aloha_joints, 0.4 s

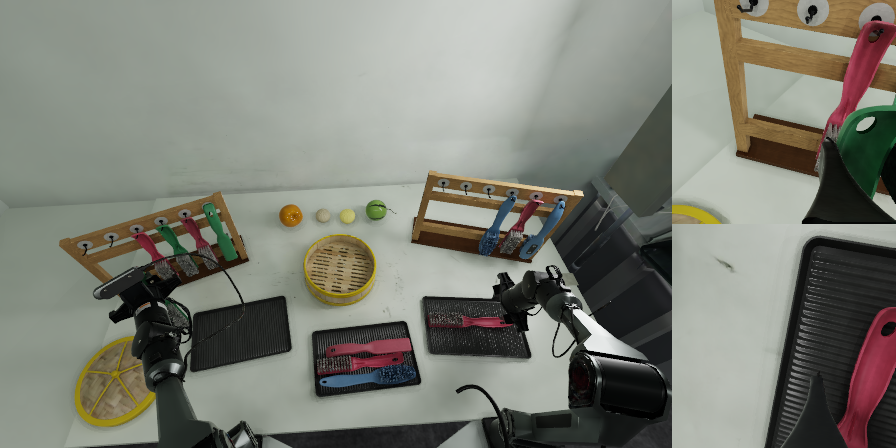R joints -14 87 -46 0 41 71, 281 -367 80, 22 -4 -97, -97 -8 -22, 46. L joints 34 68 -42 55 0 -59, 321 505 259, 77 52 -37, 57 -82 4, 28. Camera -71 74 926, 62 -2 -79, -6 -100 -2
[0.585, 1.182, -0.741, 0.964, 0.005, -1.032, 0.28, -0.244, 1.515, -0.811, 0.006, 0.719, 1.245, 0.46]

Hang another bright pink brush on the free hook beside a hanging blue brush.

[0.772, 1.352, -0.876, 1.192, -0.256, -1.146, 0.12, -0.209, 1.599, -0.878, -0.045, 0.847, 1.411, 0.47]
